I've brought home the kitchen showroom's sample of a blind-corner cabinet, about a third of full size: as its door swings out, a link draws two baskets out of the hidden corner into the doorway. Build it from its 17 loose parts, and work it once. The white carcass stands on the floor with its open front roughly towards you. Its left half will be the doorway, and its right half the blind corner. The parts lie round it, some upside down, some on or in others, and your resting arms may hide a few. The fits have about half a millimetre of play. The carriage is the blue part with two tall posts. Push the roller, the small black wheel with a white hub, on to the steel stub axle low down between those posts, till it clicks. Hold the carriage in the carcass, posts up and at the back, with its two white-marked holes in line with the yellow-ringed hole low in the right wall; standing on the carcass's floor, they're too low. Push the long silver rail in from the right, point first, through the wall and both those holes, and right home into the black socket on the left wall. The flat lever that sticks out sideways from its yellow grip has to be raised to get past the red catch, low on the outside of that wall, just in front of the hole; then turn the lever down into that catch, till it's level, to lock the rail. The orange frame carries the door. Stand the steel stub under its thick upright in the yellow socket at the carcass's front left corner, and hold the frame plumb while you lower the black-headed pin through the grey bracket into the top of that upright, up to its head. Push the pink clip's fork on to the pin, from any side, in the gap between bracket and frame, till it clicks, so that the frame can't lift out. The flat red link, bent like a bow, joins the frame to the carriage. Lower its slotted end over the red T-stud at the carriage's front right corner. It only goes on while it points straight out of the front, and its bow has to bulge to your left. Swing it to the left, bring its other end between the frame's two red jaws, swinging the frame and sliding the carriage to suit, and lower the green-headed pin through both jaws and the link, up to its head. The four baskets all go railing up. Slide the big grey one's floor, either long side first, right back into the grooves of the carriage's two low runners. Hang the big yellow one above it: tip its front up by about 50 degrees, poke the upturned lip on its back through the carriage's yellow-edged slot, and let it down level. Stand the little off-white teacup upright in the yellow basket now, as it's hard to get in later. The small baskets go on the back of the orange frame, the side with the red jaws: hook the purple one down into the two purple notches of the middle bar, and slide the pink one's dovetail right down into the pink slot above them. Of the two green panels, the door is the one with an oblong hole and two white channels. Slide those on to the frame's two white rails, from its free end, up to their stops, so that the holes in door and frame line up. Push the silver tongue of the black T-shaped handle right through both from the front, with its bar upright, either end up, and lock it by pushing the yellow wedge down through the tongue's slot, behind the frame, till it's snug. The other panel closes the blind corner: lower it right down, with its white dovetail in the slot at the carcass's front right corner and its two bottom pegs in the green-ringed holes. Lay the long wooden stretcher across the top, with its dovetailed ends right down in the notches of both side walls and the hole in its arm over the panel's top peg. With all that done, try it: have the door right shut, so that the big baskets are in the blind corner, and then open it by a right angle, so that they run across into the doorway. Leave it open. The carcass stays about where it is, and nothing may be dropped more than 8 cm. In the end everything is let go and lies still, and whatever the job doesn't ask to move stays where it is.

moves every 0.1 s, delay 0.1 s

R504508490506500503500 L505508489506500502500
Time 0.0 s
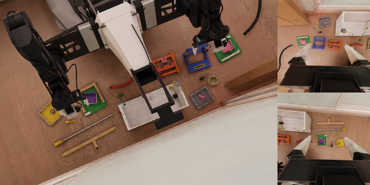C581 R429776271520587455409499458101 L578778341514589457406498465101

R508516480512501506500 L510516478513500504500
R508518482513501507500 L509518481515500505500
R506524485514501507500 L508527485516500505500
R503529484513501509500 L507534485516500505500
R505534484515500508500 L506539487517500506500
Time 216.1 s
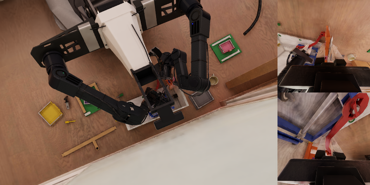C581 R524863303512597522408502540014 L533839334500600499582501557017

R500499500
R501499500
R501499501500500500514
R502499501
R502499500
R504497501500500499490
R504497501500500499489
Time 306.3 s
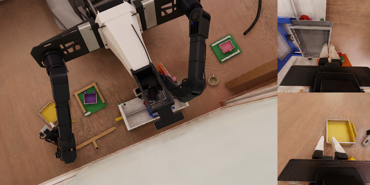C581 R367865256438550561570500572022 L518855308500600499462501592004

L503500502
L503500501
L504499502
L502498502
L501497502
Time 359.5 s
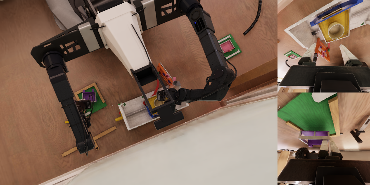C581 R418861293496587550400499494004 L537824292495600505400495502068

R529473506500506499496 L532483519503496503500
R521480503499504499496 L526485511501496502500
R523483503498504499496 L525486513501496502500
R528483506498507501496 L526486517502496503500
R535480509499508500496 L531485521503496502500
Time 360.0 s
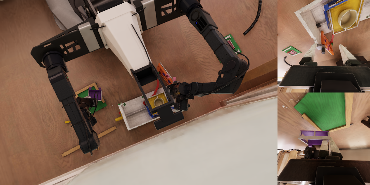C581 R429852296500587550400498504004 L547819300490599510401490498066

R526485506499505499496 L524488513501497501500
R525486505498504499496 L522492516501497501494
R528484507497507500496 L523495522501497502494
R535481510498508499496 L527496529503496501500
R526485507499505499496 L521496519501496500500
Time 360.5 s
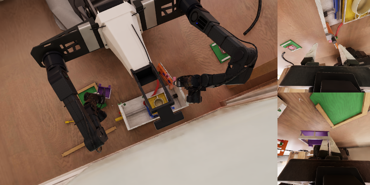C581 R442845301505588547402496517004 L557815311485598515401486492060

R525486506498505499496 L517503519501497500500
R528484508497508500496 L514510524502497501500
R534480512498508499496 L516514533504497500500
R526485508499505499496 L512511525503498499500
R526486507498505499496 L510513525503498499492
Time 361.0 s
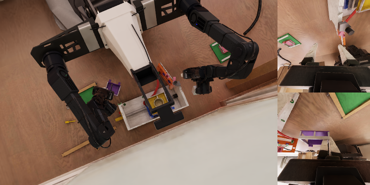C581 R457837307510589544405496530004 L566818324484597518402486486060

R529485509497508500496 L509517527503498500492
R536482512497509498496 L510520534505497500500
R527486508498506498496 L507515527505498500500
R528490509499506498496 L507516527505498500500
R532491510498509499496 L507519529503498500500
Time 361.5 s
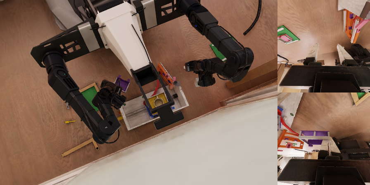C581 R467832311513591540409495541004 L569825334483596522403486482053

R537490514498509498496 L509522536505498500500
R526493512500505499496 L505515530505499500500
R526501511500505499496 L505515529505498500494
R531507510500508499496 L505517531504498501494
R536509512501509498496 L508520538505497500500
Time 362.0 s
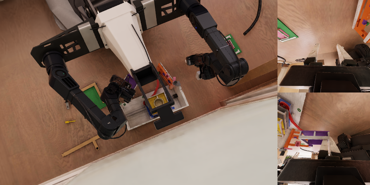C581 R481830315519592535416496554004 L572833346482595524403487478049

R526506510501506499496 L504515531505498501500
R525511508501506499496 L504514531505498501500
R529516506501508498496 L505516532503497501500
R534520506501510497496 L507519539504497500500
R524515505501507498496 L503513534505498501500
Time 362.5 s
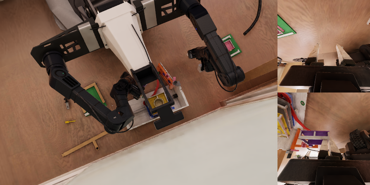C581 R496835319526590534424498565004 L576840358481594527404488474047

R523516504500507498496 L503513533505497501495
R528519503501509498496 L506514533502497500495
R533522504501510497496 L508516539503497500500
R524517503500507497496 L503511534504497501500
R523516502500506498496 L505511533502497501495
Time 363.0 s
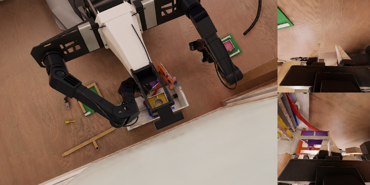C581 R510842321535588531434500575004 L579846373480593530405490469043

R528518499501508497496 L509513532499497500495
R535520497501510496496 L513514539500496498500
R523516498500507498496 L508510531501497499500
R509509500 L512507529500497499500
R501504500 L519506528497497499500
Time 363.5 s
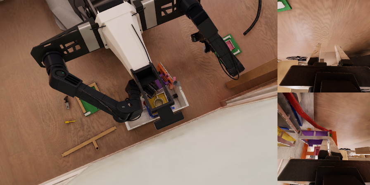C581 R522849321543586527444502583004 L583851386479593529407490465039

R500502499 L527506533496496497500
R501501498 L519504525497497498500
R500501498 L523501518496497497494
L530500513494498496494
L540500513493497494500
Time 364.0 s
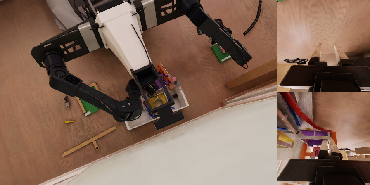C581 R522849322542587527444502583004 L593852396480596521409489461035

L530500509495498495500
L531500503495499495500
L534501499494499496500
L542501497493500494500
L538500496494501494500
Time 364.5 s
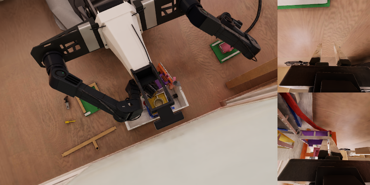C581 R522850322542587527444502583004 L609852399486598510410492456033

L535500493495501495494
L537501491495500495494
L545501490494500494500
L535500492495501495500
L533501489496501495500
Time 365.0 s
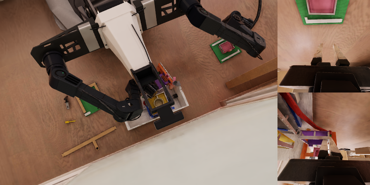C581 R522850322542587527444502583004 L623852397492600503410494456028

L533503484497500496500
L538504480497501495500
L532502483497501496500
L524505484498502497494
L519508485499501498494
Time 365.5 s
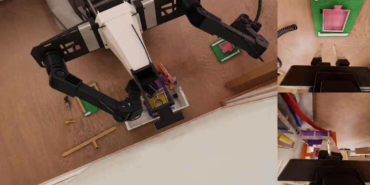C581 R522850322542587527444502583004 L636854391497600499411497455027

L517509485
L513508485
L510507487
L509505489500501499500
L508504491
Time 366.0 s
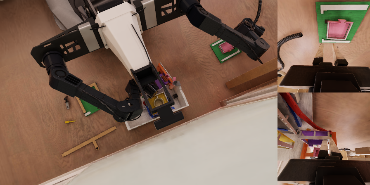C581 R522850322542587527444502583004 L642856387499600500411499454023

L507504491
L507504492
L507504492
L507504492
L505503494
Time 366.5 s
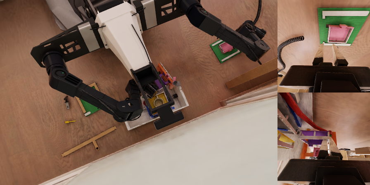C581 R522850322542587527444502583004 L644858385499600500411499454023

L503502495
L502501497
L501501497
L502501497
L502501497
L501500497
hold
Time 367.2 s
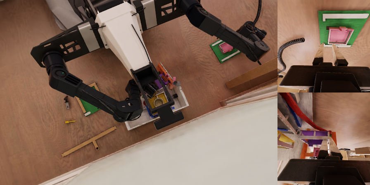C581 R522850322542587527444502583004 L645858384500600500411499455023

hold
hold
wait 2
R503500502
R505501503
R506502504
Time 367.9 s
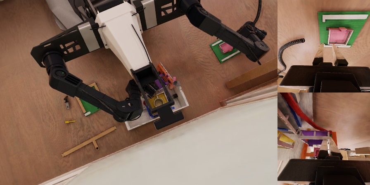C581 R522850321542587527444502583004 L645858383500600499411500455023

R505503505
R505502506
R505501506500501500496
R505501506
R504501506
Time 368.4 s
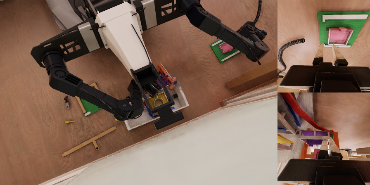C581 R525851322543587526445502583004 L645858383500600499411499455023

R504501506
R502500504
R500500504
R500500503
R499500503
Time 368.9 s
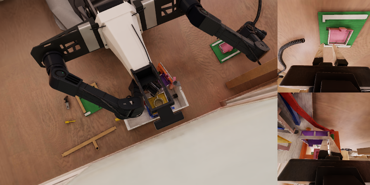C581 R526851323543586526445502583004 L645858383500600499411499455023

R499500503
R499500502
R499500502
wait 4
R501500501
R501500502
R500500503
hold
hold
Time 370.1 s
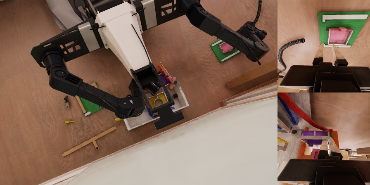C581 R526851325542587527444502583004 L645858383500600499411499455023

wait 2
R501500498
R502500497
R502500496
R501500497
R501500498
R500501498
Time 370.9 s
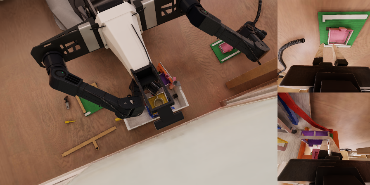C581 R526852324542587527444502583004 L645858383500600499411500455023

R501500498
R500500498
hold
R500501499
R500502499
R500503500
R500504500
R500504501
R500504501
R499504502
R500504502
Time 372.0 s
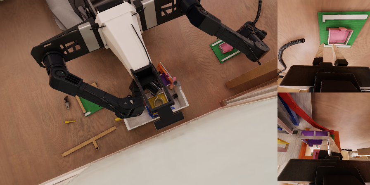C581 R527852324543587526445502583004 L645858383500600499411500455023

R499505502
R500500500
R500500500
hold
hold
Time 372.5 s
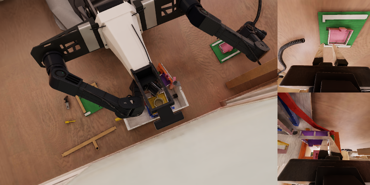C581 R527853324543587526445502583004 L645858383500600499411500455023

R498501502
R496501503501501499496
R496500504
R497500504
R500500500
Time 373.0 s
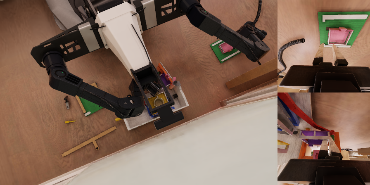C581 R527853324544586526446503584004 L646858383500600499411500455023

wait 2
R499500502
R498500502
R499498501
R500495500
R500493500
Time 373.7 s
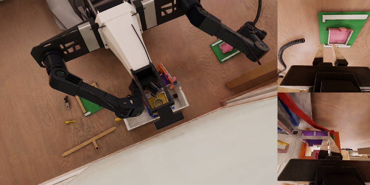C581 R527853324544586526445502584004 L646858383500600499411500455023

R499492499
R501494499
R502496499
R502497499
R502498499
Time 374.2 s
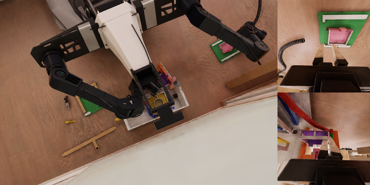C581 R526851324543586527445501584004 L646858383500600499411500455023

R502498499
R502498499
R502498499
R502499499
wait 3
R499500501
R498501503499499500496
R499501503
R499501503
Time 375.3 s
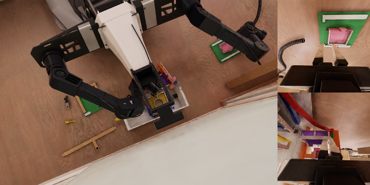C581 R527851324544586526446502584004 L646858383500600499411500455023

R499501502
R499501502
R499501502
R498501502
R498501502
R499501502
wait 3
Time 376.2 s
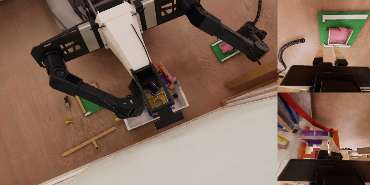C581 R526851324543586526445502584004 L646858383500600499411500455023

hold
R501501499
R501503499
R500504500
R500505499
R500505499
R500504500501501499496
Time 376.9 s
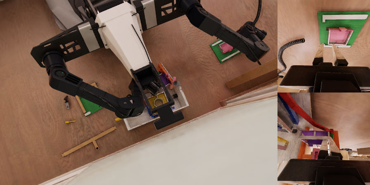C581 R527852324543586526445503583004 L646858383500600499411500455023

R500504500
R500505501
R499505500
R500504500
R500506500
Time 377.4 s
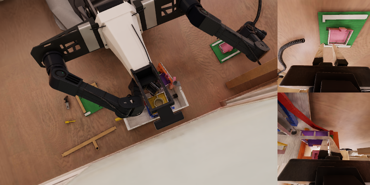C581 R526853325544586526445502584004 L646858383500600499411500455023

R500508500
R500500500
R500500500
hold
R499502499
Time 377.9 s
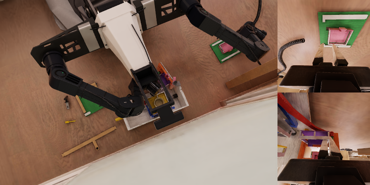C581 R527854325544586526445503584004 L646858383500600499411500455023

R500501498
R500503498
R499505497
R500504498
R500503499
R500500500
hold
R499500500
hold
R499500498
R500499498
R500500498500500500514
R499500499500500500510
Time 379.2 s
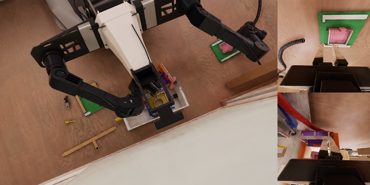C581 R527855325545585527445503584005 L646858383500600499411500455023

R499501499500500500507
hold
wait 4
R498495498
R495490497
R491481493
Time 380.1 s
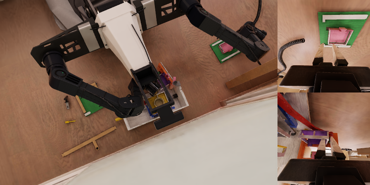C581 R526854325544586527445502583014 L646858383500600499411500455023

R489475490
R494481492
R499491495
R501498498
hold
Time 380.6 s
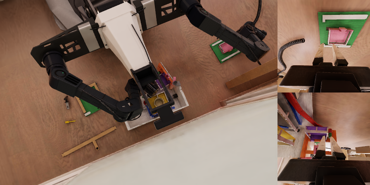C581 R522848322545585527445503583014 L646858383500600499411500455023

hold
L499510501
L497518501
L496521501
L495518503
L497514503
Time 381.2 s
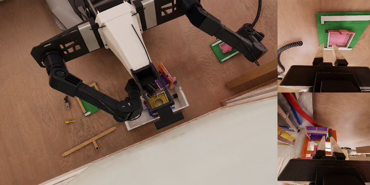C581 R522848322544585527445502583014 L645863382500600499411500455023

L498512502
L498511502
L499508502
L500507502
L500507502
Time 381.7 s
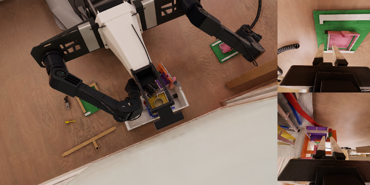C581 R522848322545585527445502584014 L644868383500600499411499455023

L499508501
L498507501
L499505501
L500502502
L500501502501499499478
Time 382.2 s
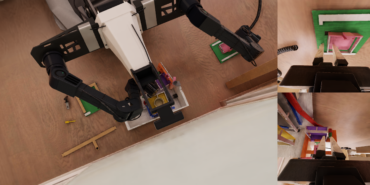C581 R522848322545585527445502584014 L644870383500600499411499455023

L500501501501499499478
L499501501500500500490
hold
hold
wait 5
R487487487500501505500 L499483502500499500498
